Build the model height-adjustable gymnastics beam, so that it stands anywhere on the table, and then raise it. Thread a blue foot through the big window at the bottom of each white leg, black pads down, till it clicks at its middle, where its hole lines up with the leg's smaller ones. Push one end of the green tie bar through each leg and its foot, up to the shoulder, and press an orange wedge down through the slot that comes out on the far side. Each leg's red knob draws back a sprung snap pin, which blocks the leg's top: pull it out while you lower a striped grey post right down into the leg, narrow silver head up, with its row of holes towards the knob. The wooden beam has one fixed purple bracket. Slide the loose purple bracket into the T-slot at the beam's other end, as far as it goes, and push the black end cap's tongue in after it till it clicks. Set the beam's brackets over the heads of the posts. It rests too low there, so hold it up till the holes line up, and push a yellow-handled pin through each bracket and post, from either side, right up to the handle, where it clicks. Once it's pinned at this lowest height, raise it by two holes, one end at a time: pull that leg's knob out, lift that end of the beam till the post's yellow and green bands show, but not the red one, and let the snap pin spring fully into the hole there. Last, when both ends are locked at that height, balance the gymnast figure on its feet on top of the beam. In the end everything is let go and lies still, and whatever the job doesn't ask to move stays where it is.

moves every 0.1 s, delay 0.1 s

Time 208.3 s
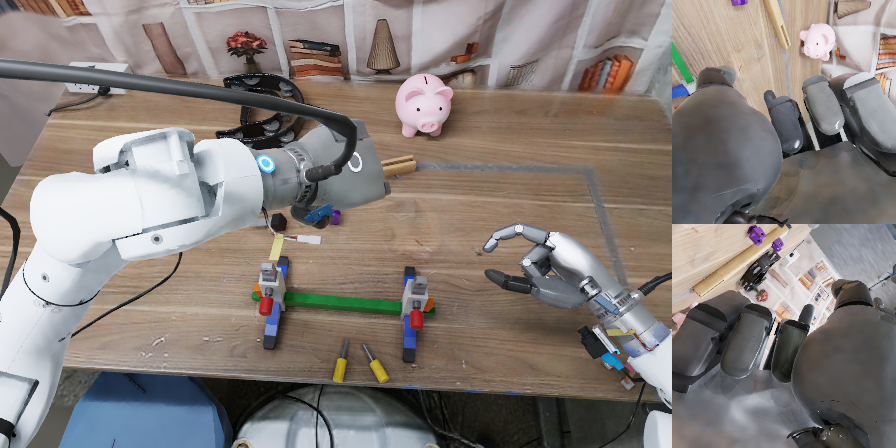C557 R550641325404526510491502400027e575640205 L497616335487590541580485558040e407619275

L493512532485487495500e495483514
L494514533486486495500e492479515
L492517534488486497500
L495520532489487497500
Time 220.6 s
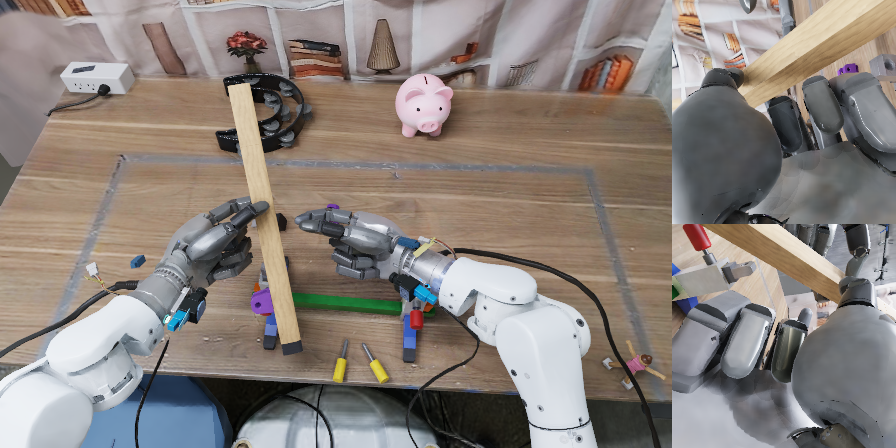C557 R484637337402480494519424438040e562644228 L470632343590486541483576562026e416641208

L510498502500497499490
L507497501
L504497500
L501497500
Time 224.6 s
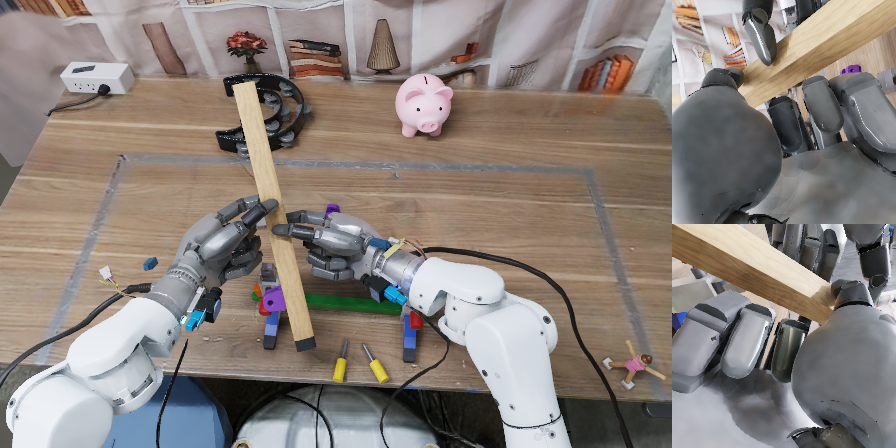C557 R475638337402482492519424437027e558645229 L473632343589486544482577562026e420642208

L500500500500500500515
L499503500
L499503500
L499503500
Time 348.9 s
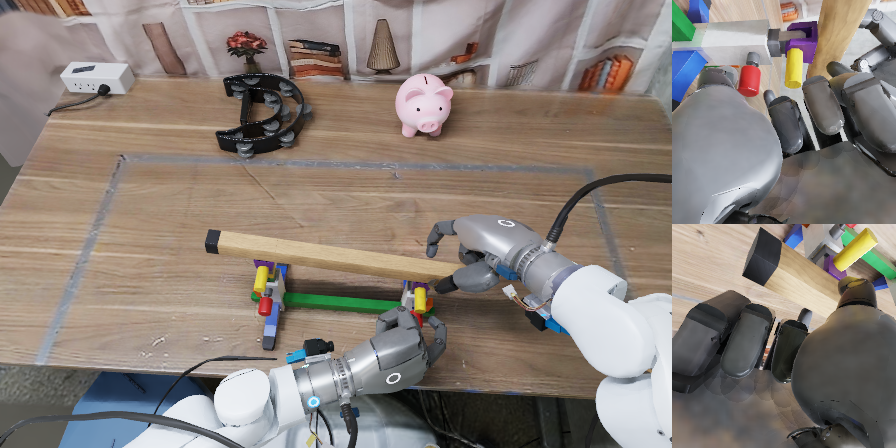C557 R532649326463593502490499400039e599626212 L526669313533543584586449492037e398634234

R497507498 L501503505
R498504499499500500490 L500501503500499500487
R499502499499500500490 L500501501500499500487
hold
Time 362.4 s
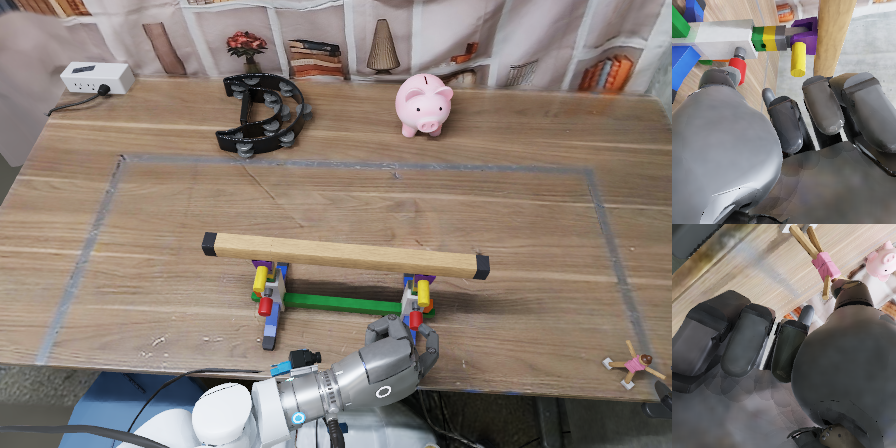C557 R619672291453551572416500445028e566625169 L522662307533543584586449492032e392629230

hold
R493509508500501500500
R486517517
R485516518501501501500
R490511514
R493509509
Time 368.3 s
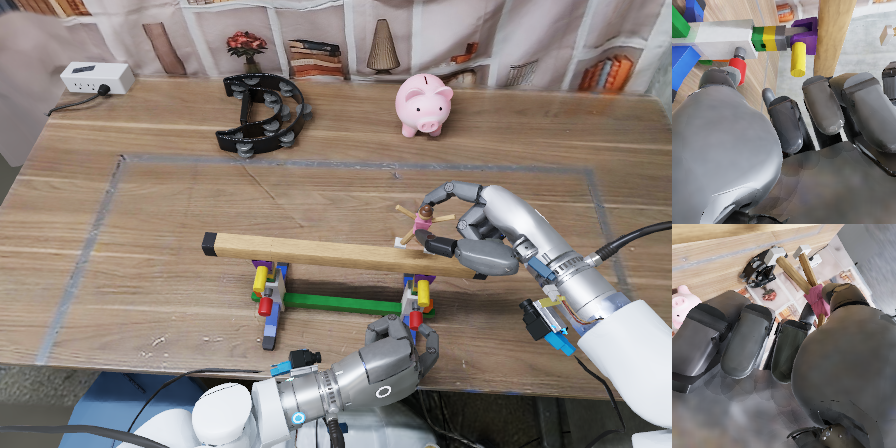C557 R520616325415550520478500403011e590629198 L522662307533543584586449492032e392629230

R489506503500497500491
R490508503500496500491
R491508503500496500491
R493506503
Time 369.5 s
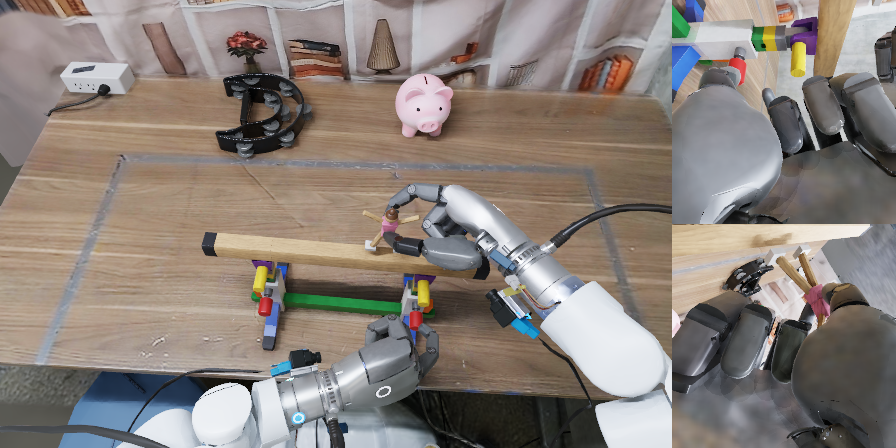C557 R512622327414549511487501401011e591631205 L522662307533543584586449492032e392629230

hold
R500503501
R500506501499499499492
R499507501
R499507501
R499506500
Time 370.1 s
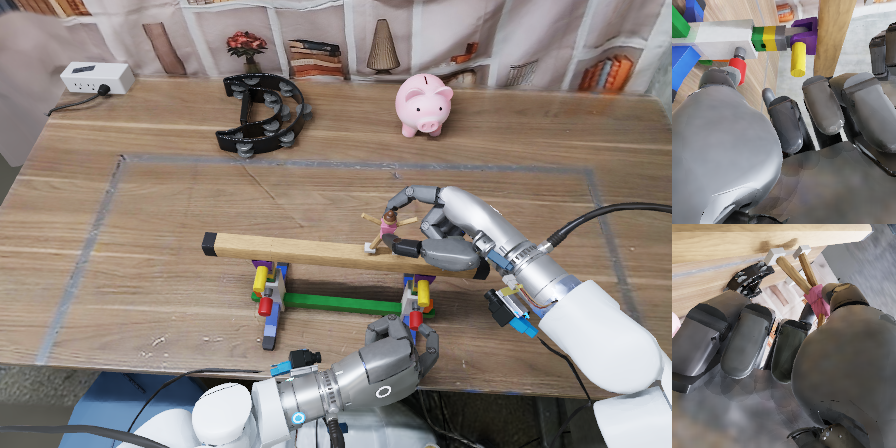C557 R512624328414550510488500401011e592631206 L522662307533543584586449492032e392629230

R500505500
R500505499
R501505500
R501505500
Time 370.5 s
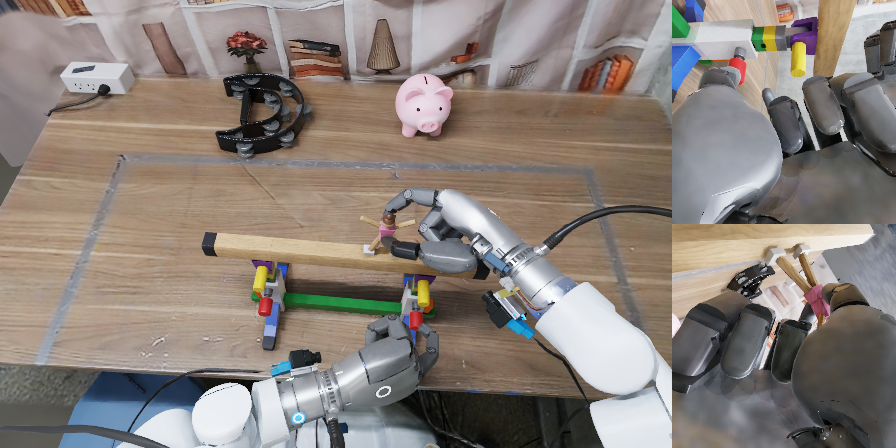C557 R511625328414550510489500401011e591631205 L522662307533543584586449492032e392629230

R500505500
R500505499
R500505499
R500500500
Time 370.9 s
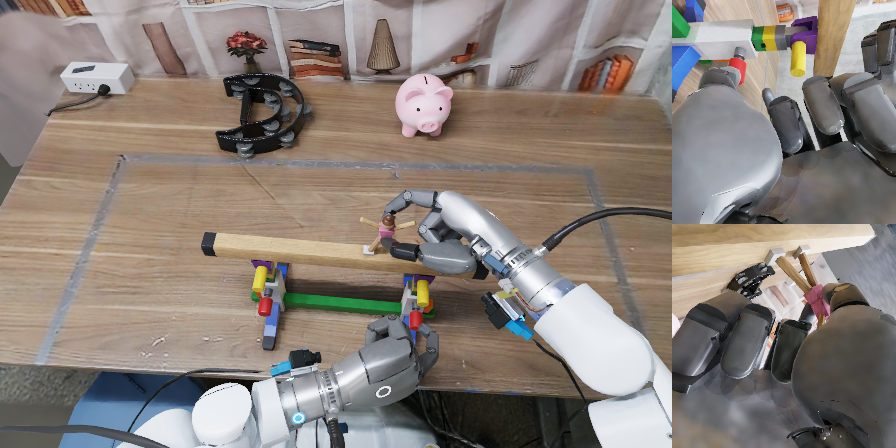C557 R511626328414550510489501401011e591631205 L522662307533543584586449492032e392629230

R500500500500500500492
hold
hold
hold
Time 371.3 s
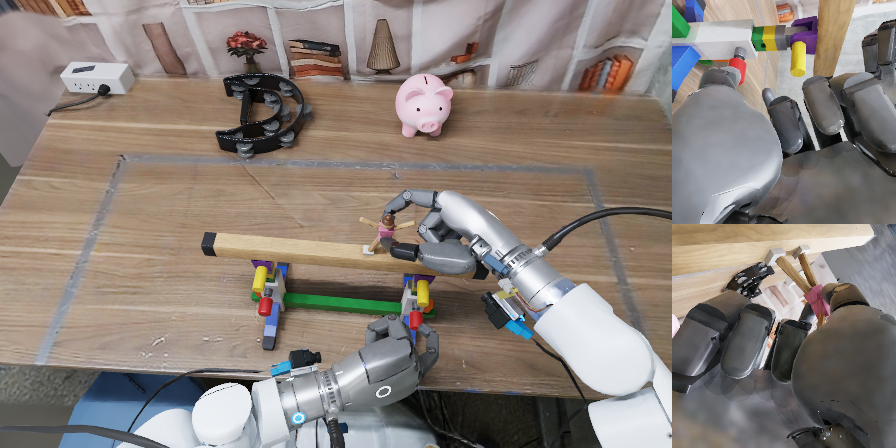C557 R511626328414550510489501401011e591631205 L522662307533543584586449492032e392629230

hold
R500501500499501500492
R501501499497501500492
R500500500500500500492
R500500500500500500492
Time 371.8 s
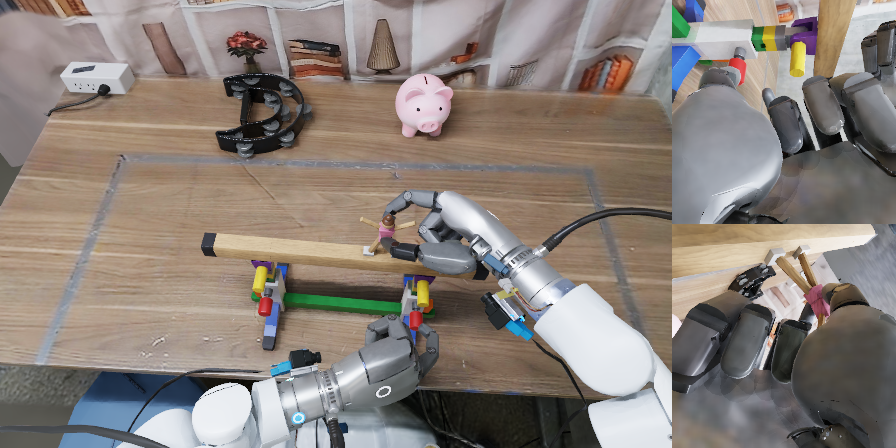C557 R511626328414550510488500401011e591631205 L522662307533543584586449492032e392629230

hold
hold
hold
hold
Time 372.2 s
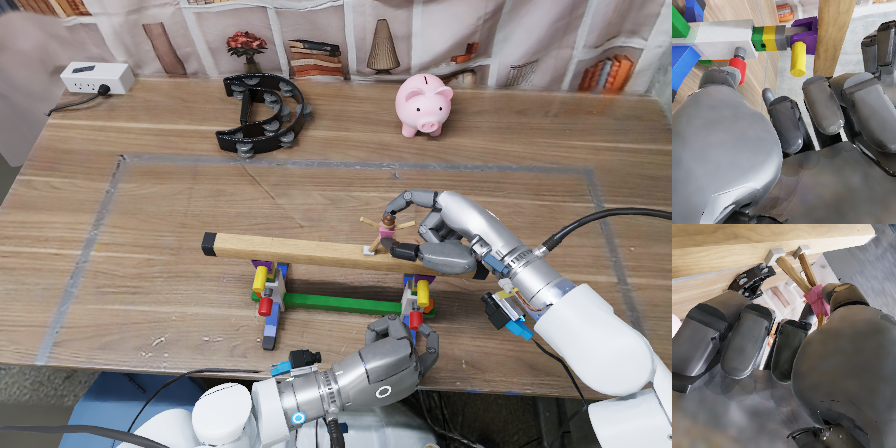C557 R511626328414550510488500401011e591631205 L522662307533543584586449492032e392629230

R500500500500500500514
hold
R500500500500500500496
R500500500500500500491
hold
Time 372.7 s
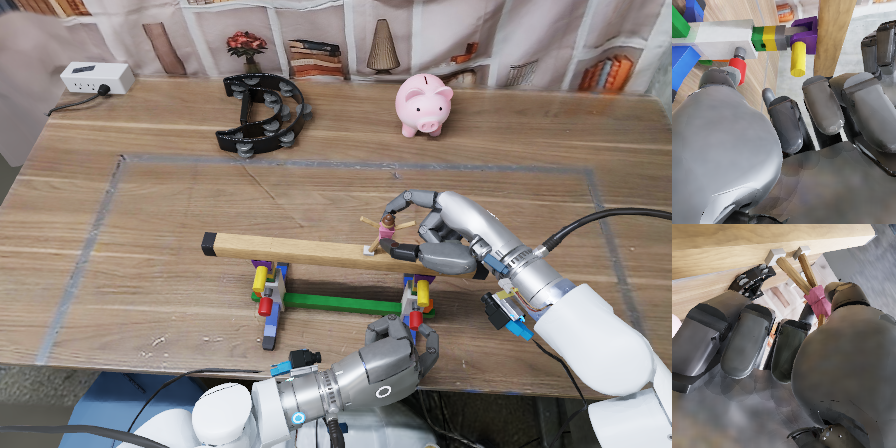C557 R511626328414550510488500401014e591631205 L522662307533543584586449492032e392629230

hold
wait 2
R500500500500500500505
R500500500500500500505
hold
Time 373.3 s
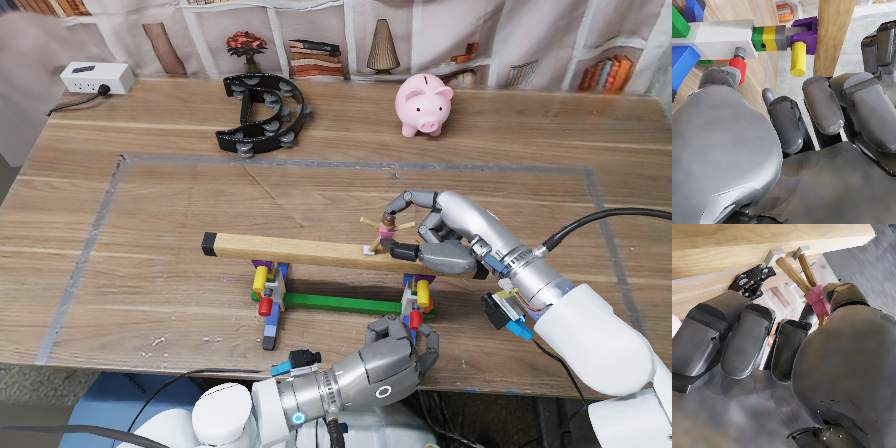C557 R511626328414550510488500401013e591631205 L522662307533543584586449492032e392629230

hold
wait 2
R500500500500500500505
R500500500500500500505
hold
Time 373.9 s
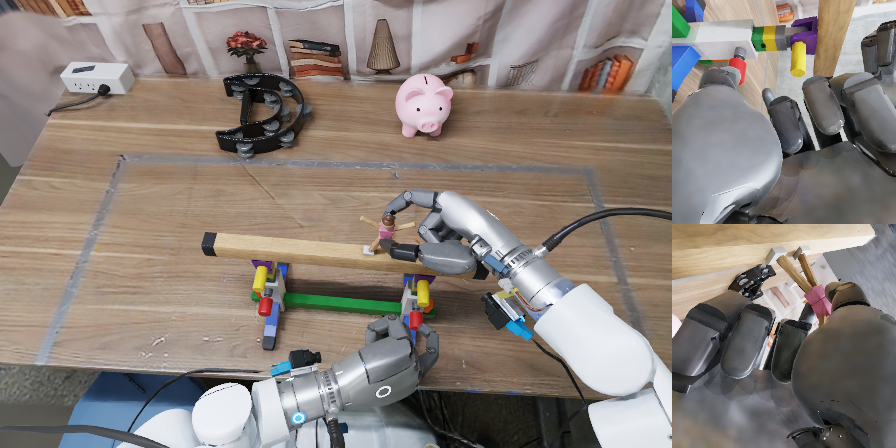C557 R511626328414550510488500401016e591631205 L522662307533543584586449492032e392629230

hold
hold
hold
R500500500500500500513
R500500500500500500513
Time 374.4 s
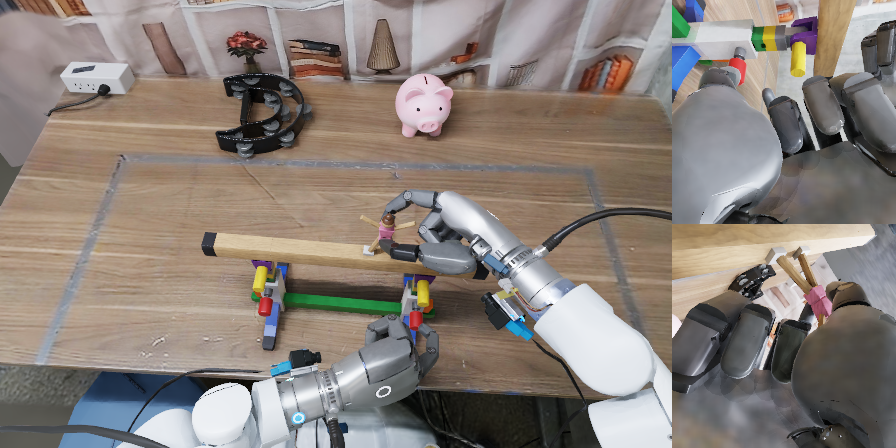C557 R511626328414550510488500401021e591631205 L522662307533543584586449492032e392629230

R500500500500500500506
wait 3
R501498500
R502497500
R509484499
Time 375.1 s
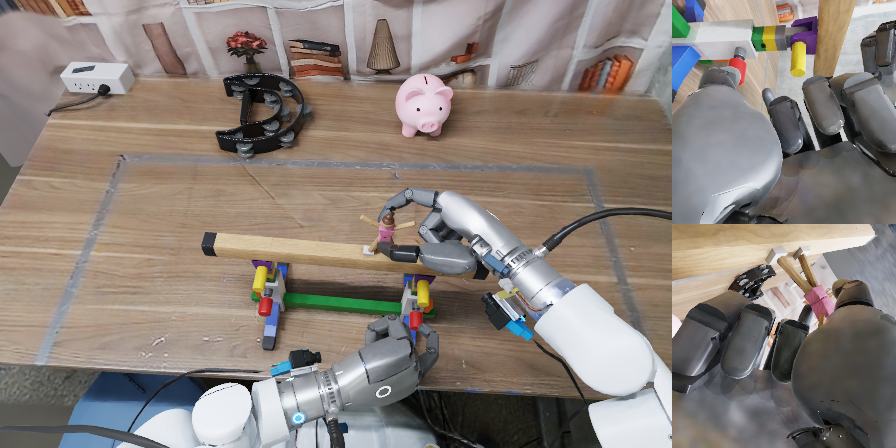C557 R512626328414550510488499401029e591631205 L522662307533543584586449492032e392629230

R515472499
R517469500
R516471501
R510482501
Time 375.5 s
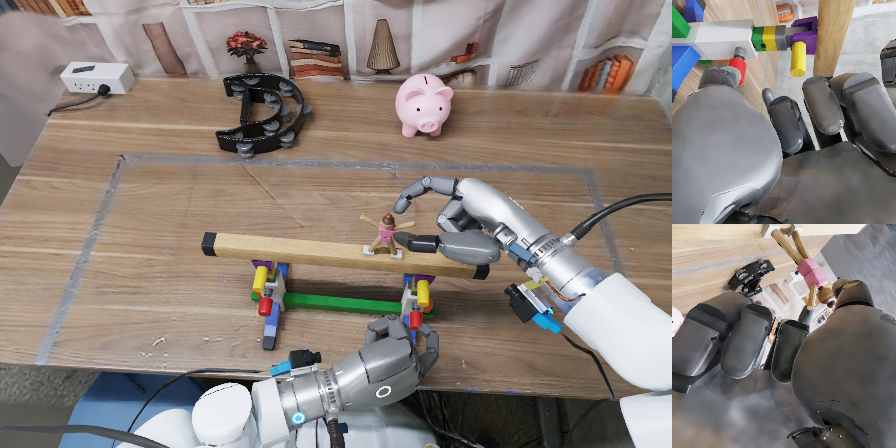C557 R517617327414549509488498401029e593630206 L522662307533543584586449492032e392629230

R504492501
R500498500
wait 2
R514495500 L490489501497496501500
R529491500 L479478501494492502500
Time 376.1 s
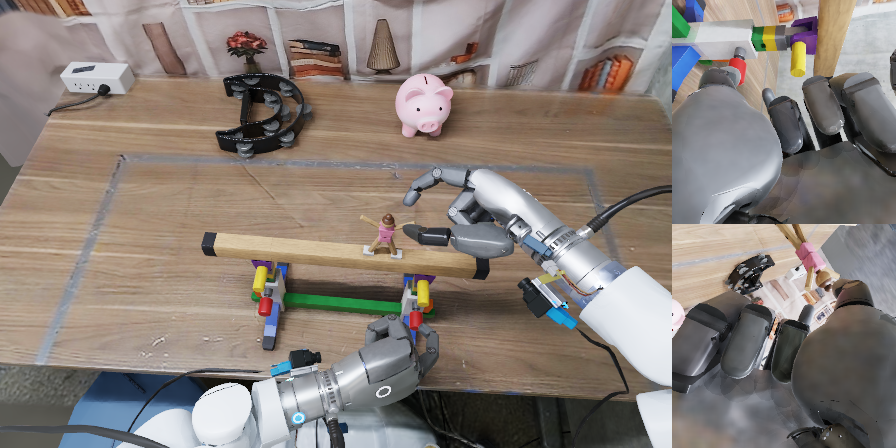C557 R519614326414550510489499401029e594629206 L521662308531544584586450494032e391629230

R539491503 L476469502494492502500
R528494504 L485478501496495501500
R529500503 L483480503496495501500
R533504501 L476481504494493501500
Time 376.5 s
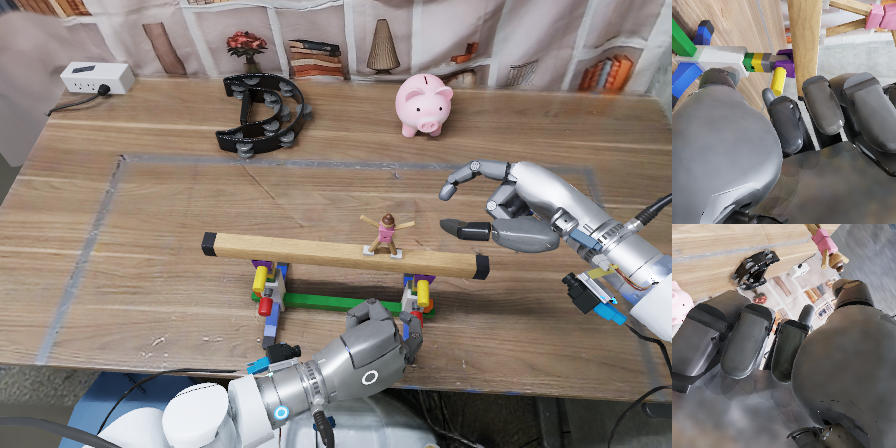C557 R530611326414550509489500401029e595628204 L513654308522552582588452507032e385623230

R541506504 L472475508495492501500
R529504503 L482482506497495501500
R526505503 L481483508497495501500
R526506501 L474484509495494500500
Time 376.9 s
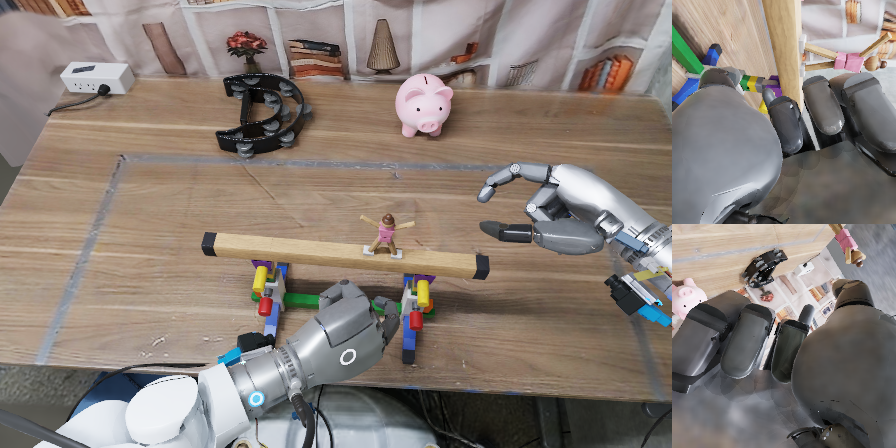C557 R542612326414550510489500401029e595627202 L504647311513560579587455520032e379615231

R532507503 L469480513496493500500
R523505502 L479486509498495501500
R511502502 L479487510498495500500
R502500500 L473487511495495499500
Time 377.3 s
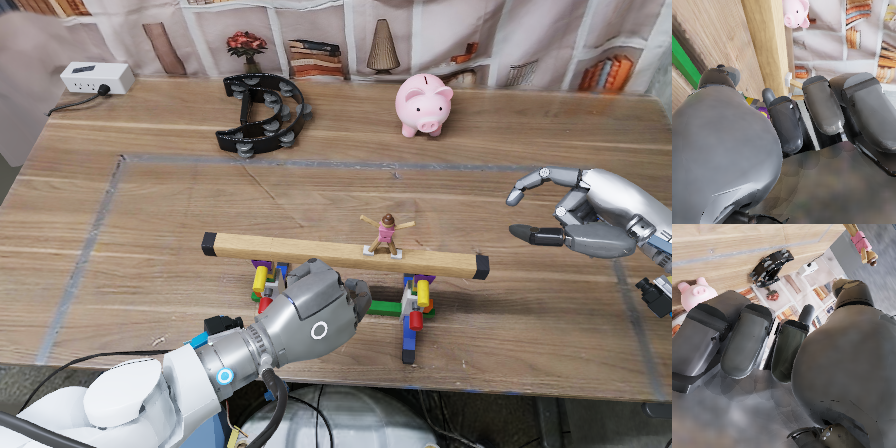C557 R550614326414550510488500401029e596627202 L494642315507565576585457530032e373605232

L467485516496494500500e488467495
L478487512499496500500e496488489
L477490512498496500500
L471491514496495499500
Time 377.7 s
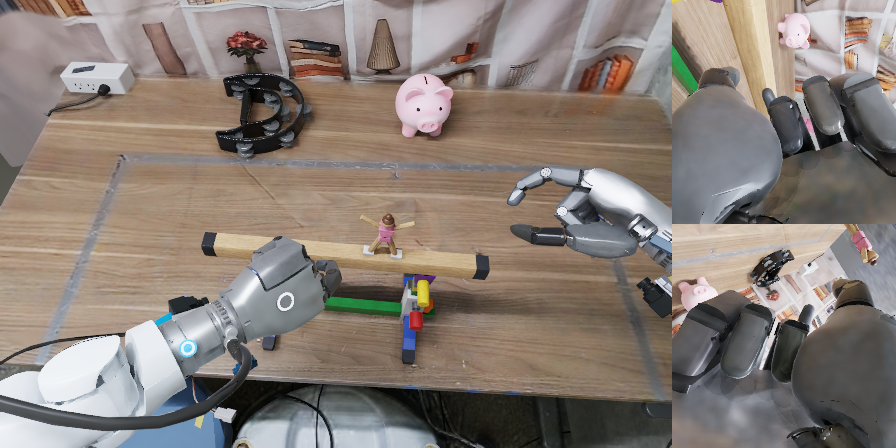C557 R551614326414550510488500401029e596627202 L484638319502570572582458538032e369595230

L466488519497494499500e499495481
L476492513498495499500e503517478
L475492514498495498500
L471493515496495498500
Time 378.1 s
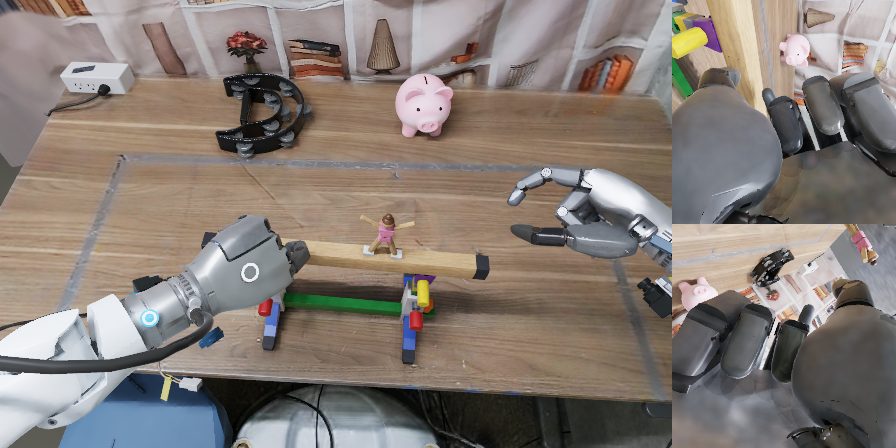C557 R551614326414550510488500401029e595627202 L474635324499574568579459546032e369593224

L465491520497494498500e504513486
L475493515499496499500e505515490
L475493515499496498500
L471494516497496497500
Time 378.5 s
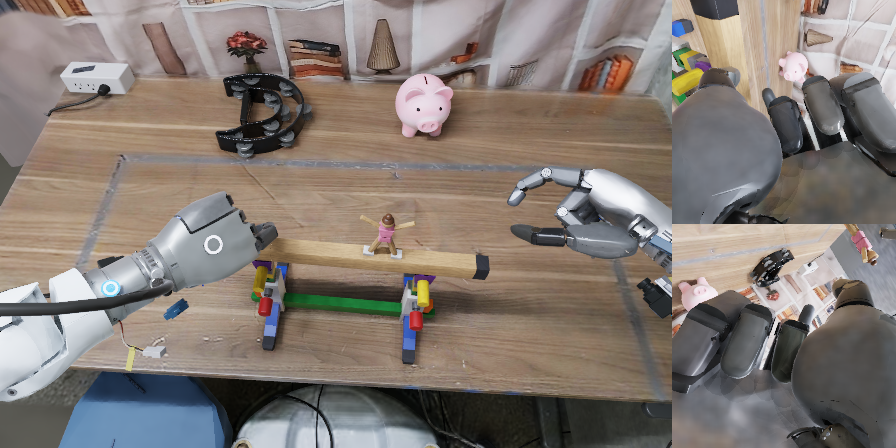C557 R551614326414550510488500401029e595627202 L463633330497577564575459552032e370597220

L464495520497495497500
L474496515498496498500
L475498514498496497500
L471500515498497496500e502505499
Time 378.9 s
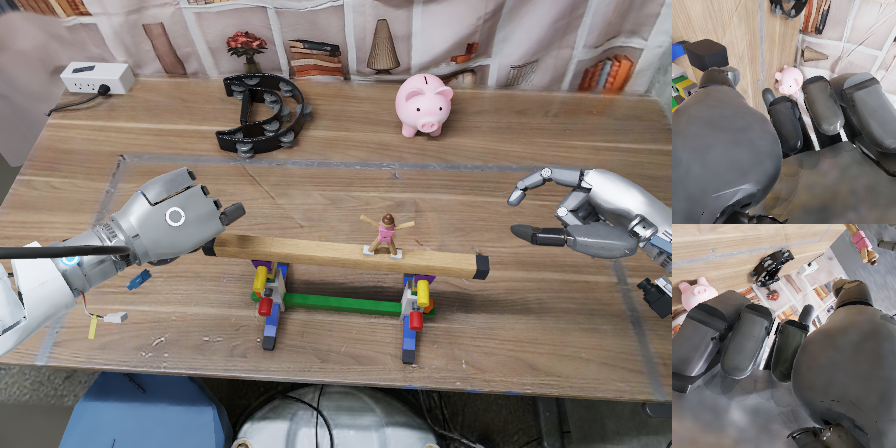C557 R551614326414550510488500401029e595627202 L453631336497580560571459558032e370597219

L464499520498495496500e502505501
L475498515499496497500
L479499512500498497500
L481503510499499496500
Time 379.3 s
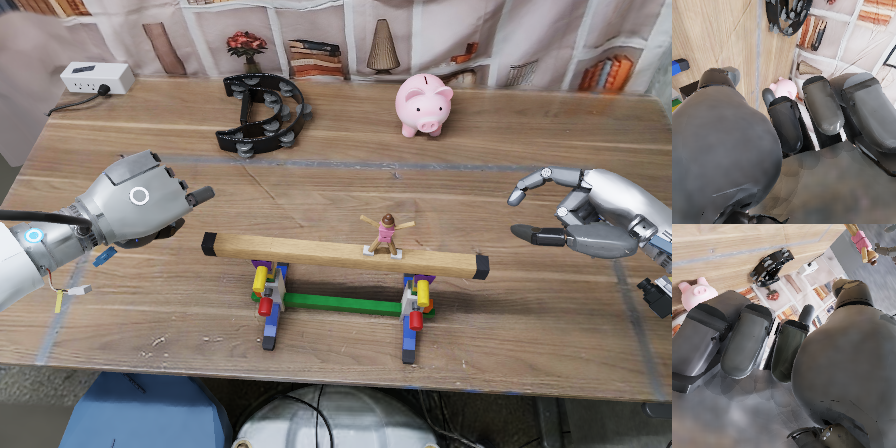C557 R551614326414550510488500401029e595627202 L443632342499582558566457562032e370598219

L479503511499497496500
L484503508499498497500
L488503506499499497500
L490502505
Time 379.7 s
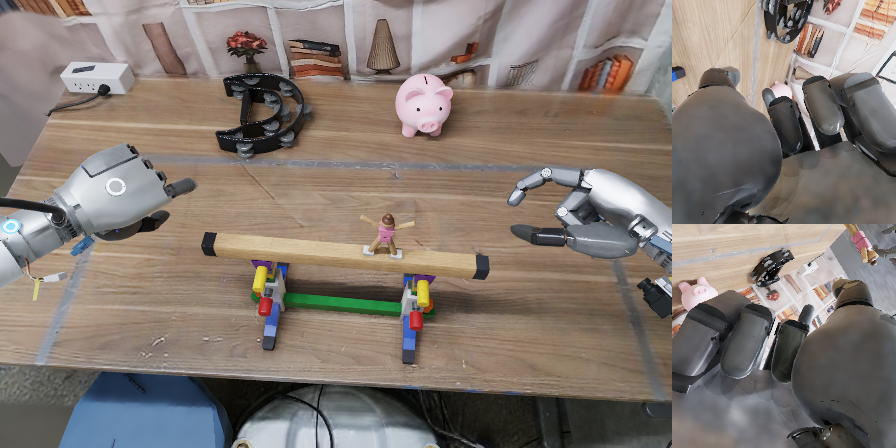C557 R551614326414550510488500401029e595627202 L436633345502583556563455564032e370598220

L491502504500499498500
L493502504
L494502503
L495502503500500499500
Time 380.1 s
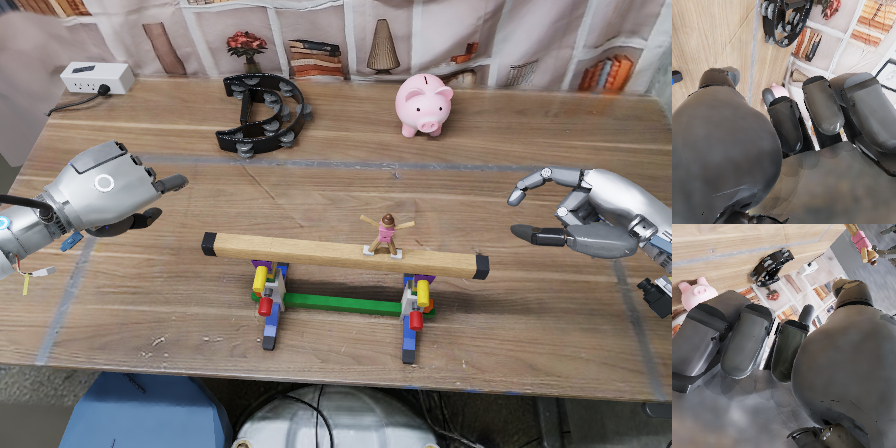C557 R551614326414550510488500401029e595627202 L433634347503583556561454565032e370598220

L494502503500500498500
L495502502
L497501501
hold
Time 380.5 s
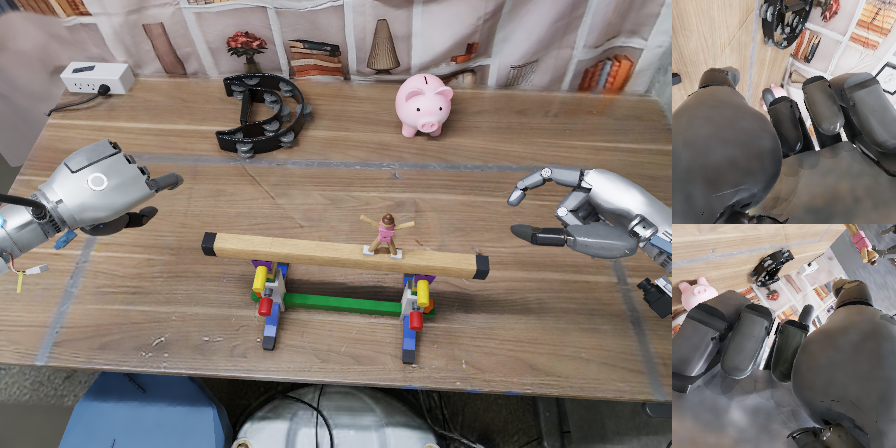C557 R551614326414550510488500401029e595627202 L431634348504583556560453565032e370598220

hold
hold
hold
hold
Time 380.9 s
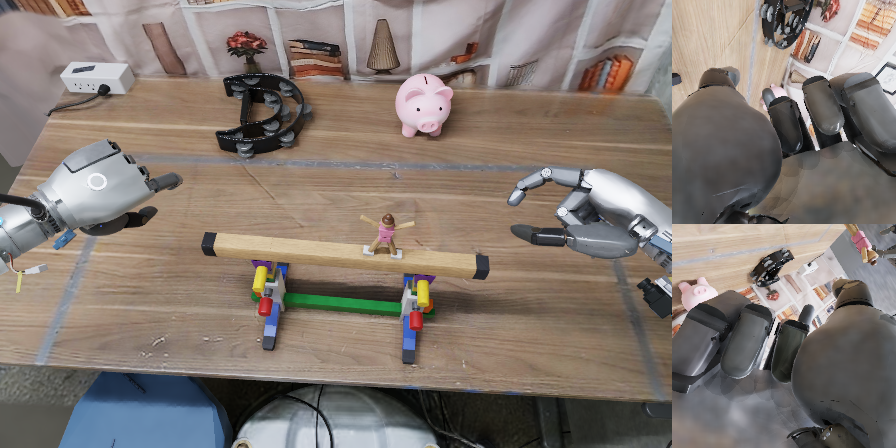C557 R551614326414550510488500401029e595627202 L431634348504583556560453565032e370598220

hold
hold
hold
hold
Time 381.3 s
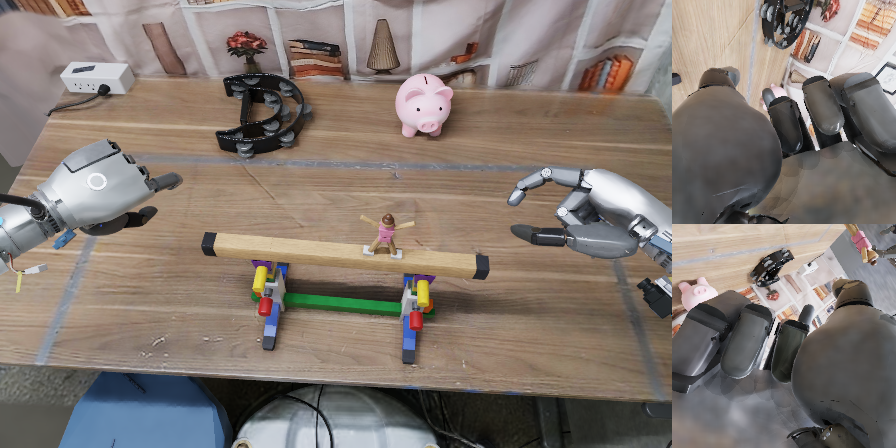C557 R551614326414550510488500401029e595627202 L431634348504583556560453565032e370598220

hold
hold
hold
hold
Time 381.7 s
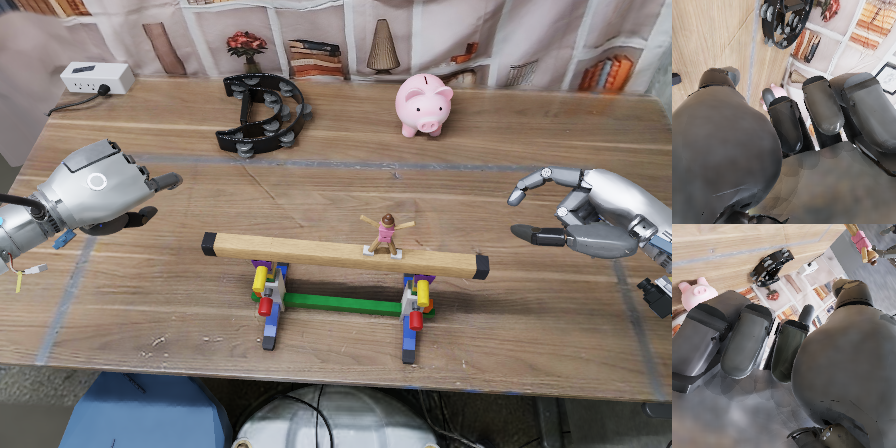C557 R551614326414550510488500401029e595627202 L431634348504583556560453565032e370598220

done
